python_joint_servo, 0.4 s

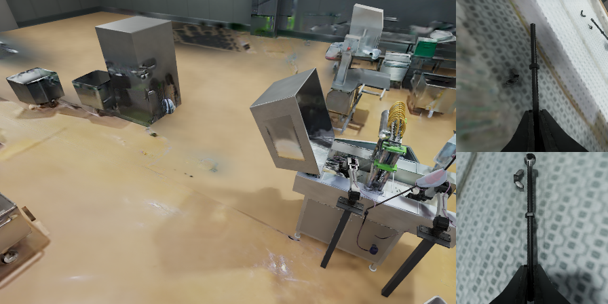R joints 7 151 80 15 -28 -1, 496 -160 26, 43 53 -73, 39 -84 -38, 5. L joints 17 166 113 -25 60 30, 529 310 49, 35 -80 -49, -51 -60 62, 5. Camera -1798 515 1912, 68 38 -62, 49 -87 0
right.servo_j([0.130, 2.640, 1.392, 0.269, -0.492, -0.016])
right.gripper.move(0.005)
left.servo_j([0.288, 2.891, 1.974, -0.433, 1.040, 0.525])
left.gripper.move(0.005)

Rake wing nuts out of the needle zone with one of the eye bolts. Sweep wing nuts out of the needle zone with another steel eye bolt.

right.servo_j([0.123, 2.595, 1.379, 0.294, -0.499, -0.035])
right.gripper.move(0.000)
left.gripper.move(0.000)
